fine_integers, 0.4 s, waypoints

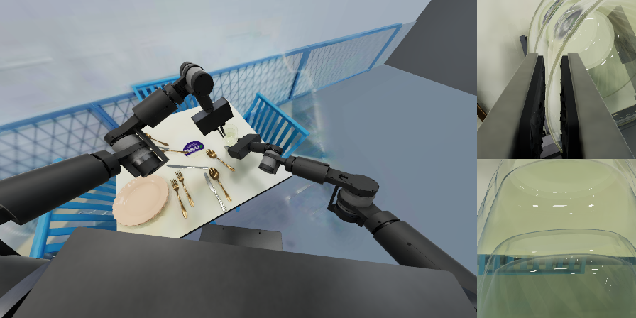R 642 98 38, 51 67 -54, -79 61 0, 71. L 619 135 135, 15 -21 -97, 59 -76 26, 5. Base. Head 6 54. Camera 152 8 609, 56 6 -82, 10 -99 0
64166,9813,3811,-9663,19673,5306,7118,61926,13481,13454,27354,9395,1136,522,0,0,0,998,9502

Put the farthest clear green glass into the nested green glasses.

64168,9841,3899,-9664,19554,5439,6495,61963,13406,13165,27342,9385,1146,43,0,0,-6,998,9475
